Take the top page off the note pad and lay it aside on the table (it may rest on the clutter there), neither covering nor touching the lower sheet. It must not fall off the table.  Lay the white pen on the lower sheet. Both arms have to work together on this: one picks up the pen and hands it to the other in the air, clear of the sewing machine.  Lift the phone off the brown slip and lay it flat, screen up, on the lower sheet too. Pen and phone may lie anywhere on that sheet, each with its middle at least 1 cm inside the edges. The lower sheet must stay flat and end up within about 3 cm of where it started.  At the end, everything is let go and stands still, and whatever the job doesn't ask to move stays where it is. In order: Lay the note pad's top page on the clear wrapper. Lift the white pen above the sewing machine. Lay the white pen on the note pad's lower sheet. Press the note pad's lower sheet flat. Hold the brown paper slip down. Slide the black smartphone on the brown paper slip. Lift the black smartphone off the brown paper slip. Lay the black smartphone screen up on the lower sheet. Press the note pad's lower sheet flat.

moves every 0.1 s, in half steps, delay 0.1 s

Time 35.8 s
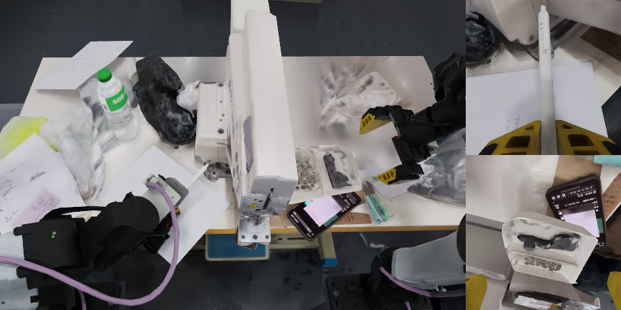C558 R575642337455589505521517404094 L475653315541563566576516437009

R532552492483500503500 L505568480479502493500
R534552494482500505500 L505566480479502493500
R539570493475500506500 L505574480479500493500
R532554489477500503500 L501562482483502498500
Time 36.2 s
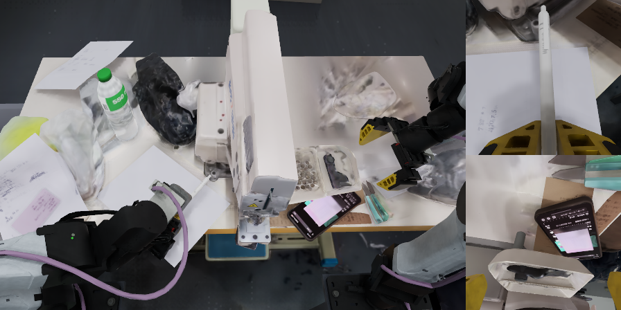C558 R579652338451587496521507403094 L476662313542568560578507438009

R521524487489500500500 L500554483487504499500
R514498486496500496500 L500548486493504496500
R512490484496502496500 L495554487493506499500
R511490483494502494500 L491560486494506503500
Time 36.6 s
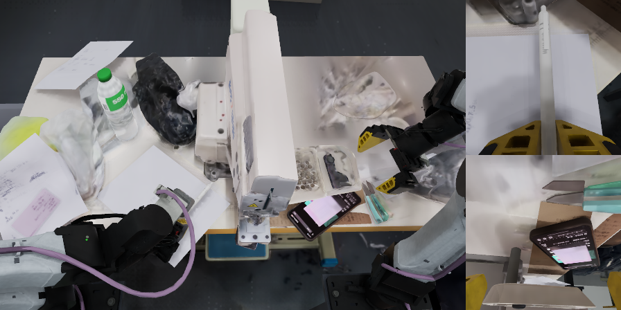C558 R581659339448585491522503403094 L477670313542571557579502439009

R511490483494502494500 L493540487496506502514
R508490483494502494500 L497524489497506500506
R505490483494502497500 L495514487497506500500
R502490486 L491516486497506503500
